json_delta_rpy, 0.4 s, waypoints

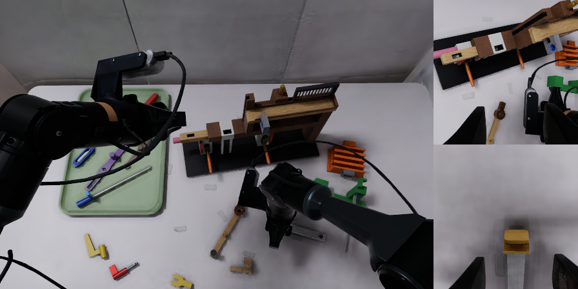R 238 -139 58, -8 -15 -99, 96 -29 -3, 45. L 333 94 365, 42 -48 -77, -16 -88 45, 39. Camera 67 12 864, 41 -1 -91, -1 -100 0

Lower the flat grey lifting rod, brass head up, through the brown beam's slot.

{"right": {"position": {"x": -2.7, "y": -3.1, "z": -3.8}, "rotation": {"roll": -1.3, "pitch": 0.2, "yaw": 0.3}, "grip": 0.44}, "left": {"position": {"x": -23.3, "y": 2.1, "z": 21.9}, "rotation": {"roll": 4.9, "pitch": -7.6, "yaw": -10.1}}}
